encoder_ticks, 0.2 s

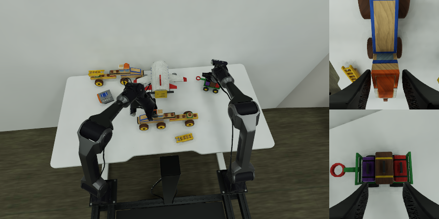R joints 4 124 -100 -17 45 34, 536 -313 122, 46 -17 -87, -36 -93 0, 47. L joints -30 112 -90 -17 62 -114, 343 41 133, 1 -34 -94, 100 2 0, 43. Camera -145 19 1007, 50 -3 -87, -7 -100 -1
2090,3456,914,1860,2565,2432,47,1703,3326,1026,1853,2752,748,43

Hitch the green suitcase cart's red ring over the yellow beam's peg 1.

2090,3459,912,1858,2563,2432,48,1703,3326,1026,1853,2752,748,43
